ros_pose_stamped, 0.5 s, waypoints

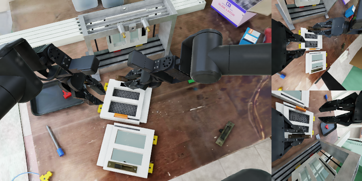R 545 -64 72, 44 49 -75, 85 -50 17, 21. L 488 59 113, -25 -44 -87, -87 49 0, 32. Camera 155 50 783, 42 -15 -89, -34 -94 0
right_pose: {position: {x: 0.5452, y: -0.0636, z: 0.0720}, orientation: {x: -0.799, y: -0.489, z: -0.336, w: 0.098}}
right_gripper: {position: 0.0211}
left_pose: {position: {x: 0.4884, y: 0.0591, z: 0.1132}, orientation: {x: 0.486, y: -0.835, z: 0.132, w: 0.224}}
left_gripper: {position: 0.0316}

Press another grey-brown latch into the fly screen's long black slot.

right_pose: {position: {x: 0.5474, y: -0.0594, z: 0.0638}, orientation: {x: -0.795, y: -0.496, z: -0.335, w: 0.101}}
right_gripper: {position: 0.0000}
left_pose: {position: {x: 0.4884, y: 0.0591, z: 0.1130}, orientation: {x: 0.485, y: -0.835, z: 0.132, w: 0.224}}
left_gripper: {position: 0.0324}
